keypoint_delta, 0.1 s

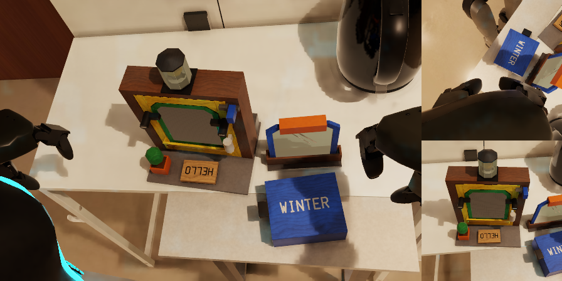R 118 520 209, -30 93 -19, -49 2 87, 27, tips -30 66 127, -27 100 122, -56 44 54. L -366 545 285, 15 99 -6, 71 -6 70, 55, tips 9 52 133, 6 115 136, 43 41 59. Camera 708, -17 86 48, 98 20 0

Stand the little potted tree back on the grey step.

R500500500503500494497500506t500500500m500500500 L470499508514498494513494473t500500500i500500500
